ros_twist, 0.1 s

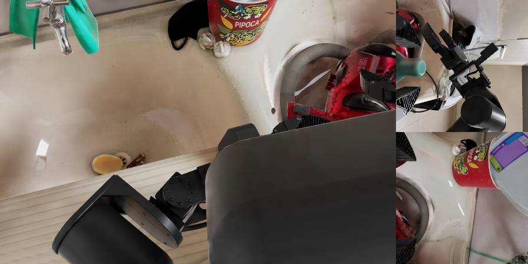R 372 -333 140, 79 22 -57, 26 -96 -1, 105. L 211 -152 223, 14 -97 -18, -99 -14 1, 60. Camera 55 86 751, 39 -10 -91, -25 -97 0

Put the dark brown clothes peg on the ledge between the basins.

right_twist: {linear: {x: 0.000, y: 0.000, z: 0.000}, angular: {x: 0.00, y: 0.00, z: 0.00}}
right_gripper: {position: 0.105}
left_twist: {linear: {x: 0.004, y: 0.009, z: 0.013}, angular: {x: 0.00, y: 0.00, z: 0.00}}
left_gripper: {position: 0.062}
